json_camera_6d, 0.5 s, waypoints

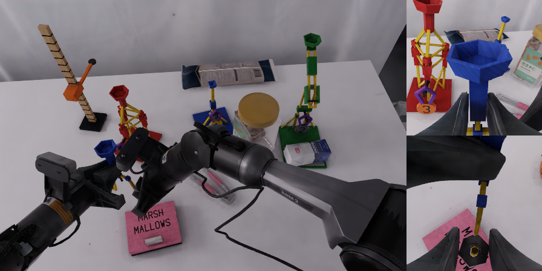R -120 104 629, -57 41 71, 35 -66 66, 26. L -176 60 617, 47 -52 72, 88 21 -42, 13. Camera 707, -4 -57 -82
{"right": {"position": [-0.120, 0.104, 0.629], "rotation": [-0.744, -0.626, -0.233, 0.352, -0.664, 0.660], "gripper": 0.026}, "left": {"position": [-0.176, 0.060, 0.617], "rotation": [-0.064, -0.830, -0.554, 0.882, 0.213, -0.420], "gripper": 0.013}}

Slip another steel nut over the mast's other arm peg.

{"right": {"position": [-0.118, 0.117, 0.643], "rotation": [-0.742, -0.628, -0.234, 0.353, -0.662, 0.661], "gripper": 0.020}, "left": {"position": [-0.176, 0.060, 0.617], "rotation": [-0.064, -0.830, -0.554, 0.882, 0.213, -0.420], "gripper": 0.011}}
